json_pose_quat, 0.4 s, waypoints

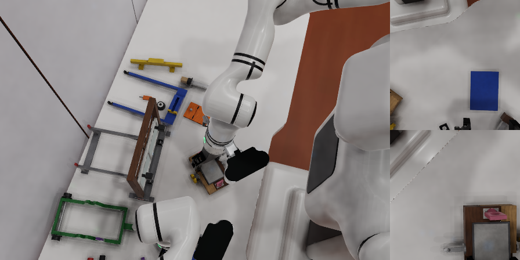R 279 -20 30, 10 2 -99, 70 71 9, 47. L 294 195 65, 0 0 -100, 17 99 0, 56. Camera 227 260 949, 11 -36 -93, -96 -29 0
{"right": {"position": [0.279, -0.020, 0.030], "rotation": [0.044, 0.378, 0.924, 0.030], "gripper": 0.047}, "left": {"position": [0.294, 0.195, 0.065], "rotation": [0.001, -0.084, -0.997, 0.001], "gripper": 0.056}}

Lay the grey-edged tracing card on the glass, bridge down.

{"right": {"position": [0.277, -0.018, 0.024], "rotation": [0.003, 0.381, 0.924, 0.006], "gripper": 0.003}}
